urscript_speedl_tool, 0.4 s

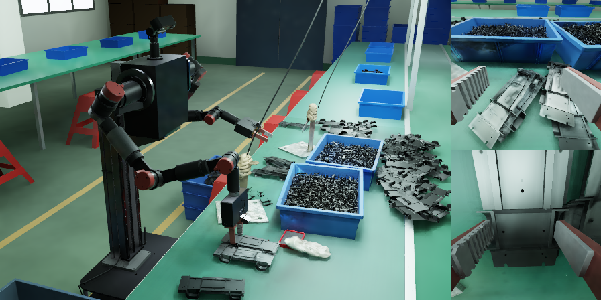R 40 858 1457, 6 100 -4, -40 -2 -92, 61. L 210 734 2194, 87 36 -34, -37 0 -93, 70. Camera 894, 0 34 94, 100 0 0

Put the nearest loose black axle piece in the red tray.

speedl(in_tool([-0.024, -0.017, -0.090, 0.00, 0.05, -0.04]), a=5) # right
rq_move(34) # right
speedl(in_tool([0.000, 0.000, 0.000, 0.00, 0.00, 0.00]), a=5) # left
rq_move(0) # left
